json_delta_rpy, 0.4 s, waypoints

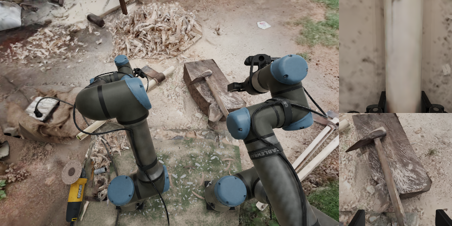R 376 -285 429, 47 0 -88, 0 -100 0, 88. L 634 253 41, -3 -15 -99, -72 -69 13, 44. Camera -82 12 1035, 50 2 -87, 1 -100 -2

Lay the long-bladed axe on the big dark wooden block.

{"left": {"position": {"x": 15.4, "y": -20.2, "z": 159.7}, "rotation": {"roll": 1.5, "pitch": -1.0, "yaw": 4.9}, "grip": 0.04}}
